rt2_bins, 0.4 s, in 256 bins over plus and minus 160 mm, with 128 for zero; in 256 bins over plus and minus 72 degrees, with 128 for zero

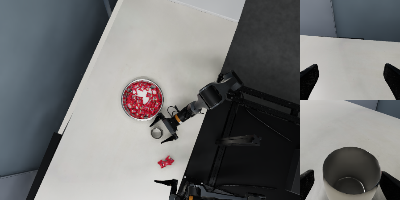R 262 80 44, 54 75 -38, 81 -58 0, 99. L 190 335 339, 92 12 -37, 13 -99 0, 100. Camera 282 164 1463, 6 -16 -98, -93 -35 0

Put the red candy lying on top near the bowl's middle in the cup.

0 135 122 177 109 142 123 1 128 128 128 128 128 128 0
